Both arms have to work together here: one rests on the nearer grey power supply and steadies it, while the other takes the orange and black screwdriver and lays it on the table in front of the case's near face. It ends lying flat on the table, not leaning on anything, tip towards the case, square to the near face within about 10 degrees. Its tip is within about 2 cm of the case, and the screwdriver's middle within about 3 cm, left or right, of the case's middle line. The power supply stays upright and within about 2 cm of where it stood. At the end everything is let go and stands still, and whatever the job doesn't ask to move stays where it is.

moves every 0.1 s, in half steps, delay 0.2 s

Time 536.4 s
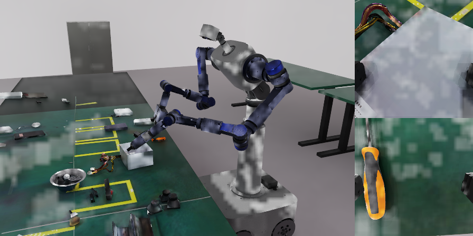C521 R463696720471595493477500597081e550664767 L438685637433565535546500589082e570646586

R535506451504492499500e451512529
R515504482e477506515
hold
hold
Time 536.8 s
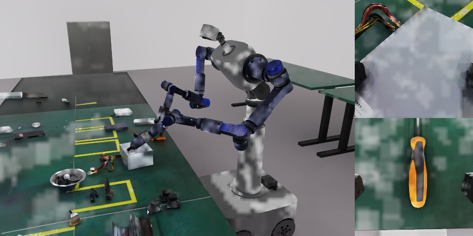C521 R469696709471595492473501596081e543666772 L438685637433565535546500589082e570646586

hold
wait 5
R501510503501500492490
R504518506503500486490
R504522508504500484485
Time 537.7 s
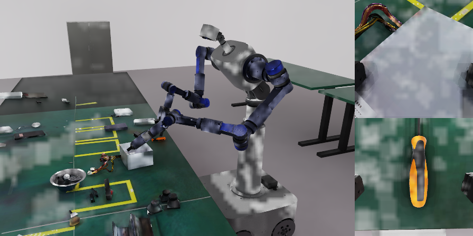C521 R470696708472596492473500596079e542666772 L438685637433565535546500589082e570646586

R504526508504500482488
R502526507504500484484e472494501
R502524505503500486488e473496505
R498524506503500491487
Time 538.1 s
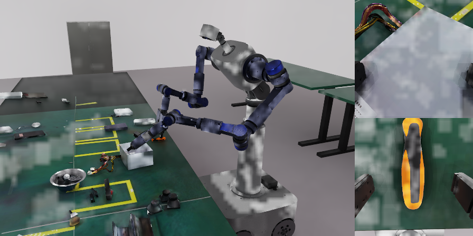C521 R471702710485599495473501596058e538664771 L438685637433565535546500589082e570646586

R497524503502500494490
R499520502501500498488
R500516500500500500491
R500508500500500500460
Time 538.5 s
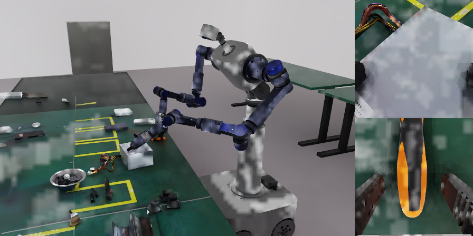C521 R471706711490599497473501596045e536664771 L438685637433565535546500589082e570646586

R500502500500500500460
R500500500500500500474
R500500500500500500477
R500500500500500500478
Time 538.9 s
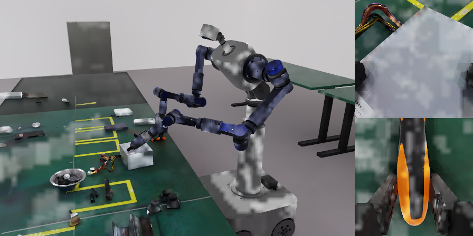C521 R471708711490599497473501596023e536664771 L438685637433565535546500589082e570646586

R500500500500500500478
R509470493500496500490
R518440485498492499490
R544434465494484498490
R568436446494480498490e504488484
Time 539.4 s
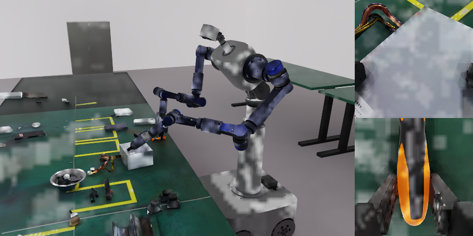C521 R472705711491600497472500596023e536664771 L438685637433565535546500589082e570646586

R544462465496488499490e498494495
R510490491
hold
hold
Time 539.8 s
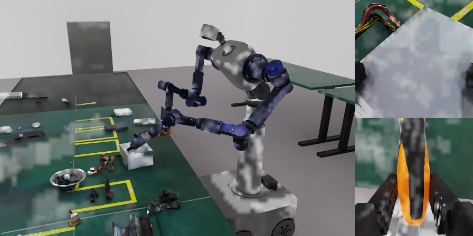C521 R482694703493599493462504592023e536661768 L438685637433565535546500589082e570646586

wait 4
R502500490499498502490e496498499
R505498462497494501490e485490495
R511496428496490501490e471478487
R519496405493488502490e460470481
R527498395493486502490e452462479
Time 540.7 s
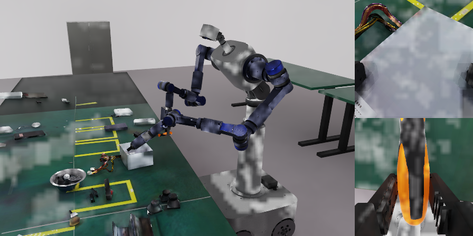C521 R482694698492599491460505591023e533660767 L438685637433565535546500589082e570646586

R531506396496488501490e447452475
R531514407498492499490e447446475
R526522427e449442475
R517528447504500499490e452442479
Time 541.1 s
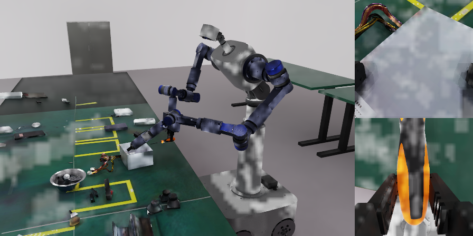C521 R489696674493599487452509588023e522650762 L438685637433565535546500589082e570646586

R504530465506504500490e459442479
R492524480506508500490e466450483
R488520491504508499490e476462489
R491512497e487480495
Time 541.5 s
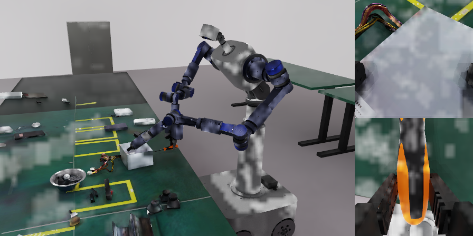C521 R491702666494599490455506589023e515641759 L438685637433565535546500589082e570646586

R496504499e494492498
hold
hold
hold
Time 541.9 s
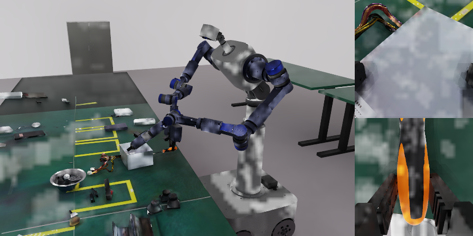C521 R490704665494599491457505590023e512636757 L438685637433565535546500589082e570646586

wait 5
R497504501500502500490
R496506499
R496506499
R496506499
R496506499
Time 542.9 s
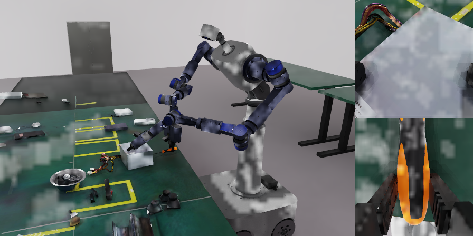C521 R489705665494599491458505590023e512636757 L438685637433565535546500589082e570646586

R496506499
R496506499501500503490
R496506499
R496506499
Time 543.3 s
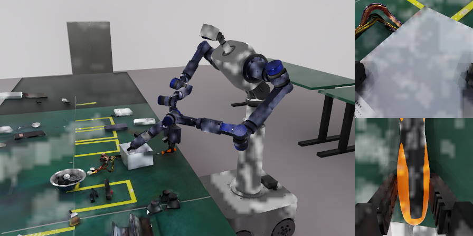C521 R488706665493599491458505591023e512635757 L438685637433565535546500589082e570646586

R496506499
R498504499
R500504500
R500504500e491492501
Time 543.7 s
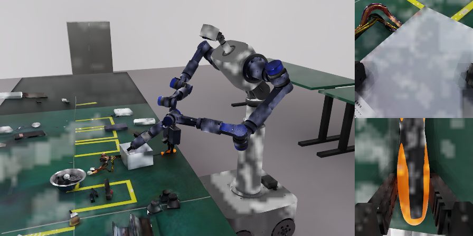C521 R488707665493599492458504591023e512635756 L438685637433565535546500589082e570646586

R500504500e491492501
R500500500
R500500500
hold
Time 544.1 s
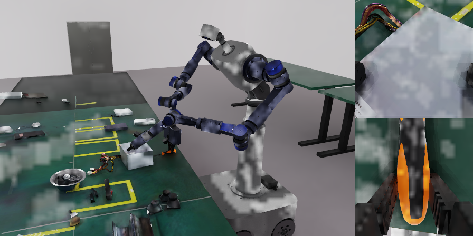C521 R488708664493599491457505590023e511634756 L438685637433565535546500589082e570646586

hold
R500500500500500500514
R500498500500500500505
R500498500500500500508
hold
R502478501500500500514 L506484500
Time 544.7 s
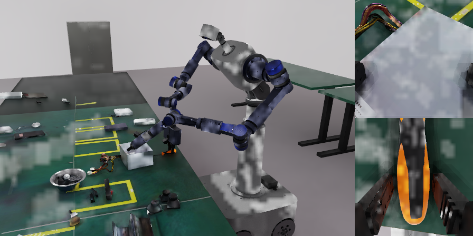C521 R488708664493599491457505590031e511634756 L438685637433565535546500589082e570646586

R503458503500500500512 L509464499
R502440507500500500529 L529444498
R502430511500500500524 L547428500
R498424518500500500524 L561426496
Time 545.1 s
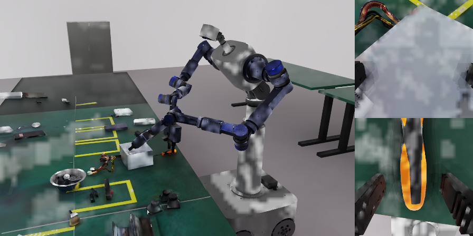C521 R489702665493599492458505590051e510634757 L440683637434566535547499589082e571645584

R495426526500500500513 L566426494
R494430530500500500506 L560430494
R493434531 L553434496
R493462519e476492513 L530464498
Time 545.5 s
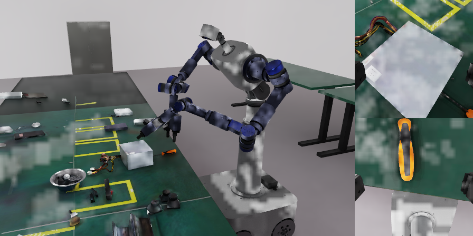C521 R488685670493599492457504590081e505633760 L454665637434566535547499588082e577643577

R496490505e487492508 L507492498
hold
hold
hold
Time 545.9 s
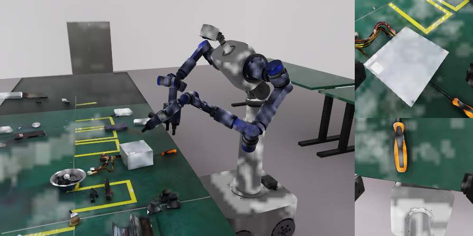C521 R488679672493599492457505590081e502632761 L458659637433565536547500588082e580641574

hold
hold
hold
hold
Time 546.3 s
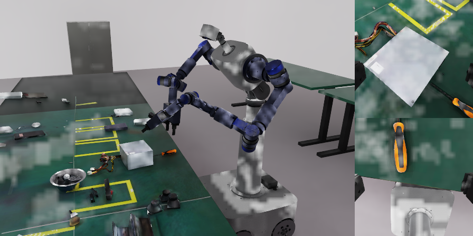C521 R488679672493599492457505590081e502632761 L458659637433565536547500588082e580641574

hold
hold
hold
hold
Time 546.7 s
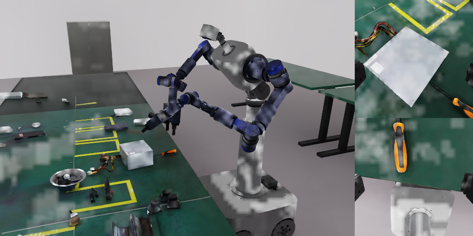C521 R488679672493599492457505590081e502632761 L458659637433565535547500588082e580641574

hold
hold
hold
hold
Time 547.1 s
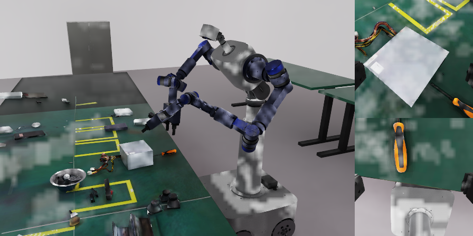C521 R488679672493599492457505590081e502632761 L458659637433565535547500588082e580641574

done
